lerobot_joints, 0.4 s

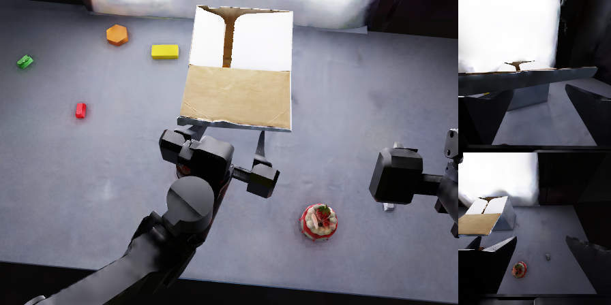R joints 1 70 75 -44 0 1, 353 -247 287, 77 1 -63, 0 -100 -2, 86. L joints -37 98 44 48 -20 -2, 418 13 179, 95 -28 -11, -29 -96 0, 86. Camera 148 -1 747, 37 3 -93, 9 -100 0
{"right_j1.pos": 0.8, "right_j2.pos": 69.5, "right_j3.pos": 74.6, "right_j4.pos": -44.2, "right_j5.pos": -0.1, "right_j6.pos": 1.3, "right_grip.pos": 100, "left_j1.pos": -36.6, "left_j2.pos": 98.2, "left_j3.pos": 43.6, "left_j4.pos": 47.8, "left_j5.pos": -19.9, "left_j6.pos": -2.1, "left_grip.pos": 100}

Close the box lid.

{"right_j1.pos": 0.8, "right_j2.pos": 69.5, "right_j3.pos": 74.6, "right_j4.pos": -44.2, "right_j5.pos": -0.1, "right_j6.pos": 1.3, "right_grip.pos": 99, "left_j1.pos": -35.7, "left_j2.pos": 98.2, "left_j3.pos": 48.9, "left_j4.pos": 42.9, "left_j5.pos": -20.0, "left_j6.pos": -2.2, "left_grip.pos": 100}
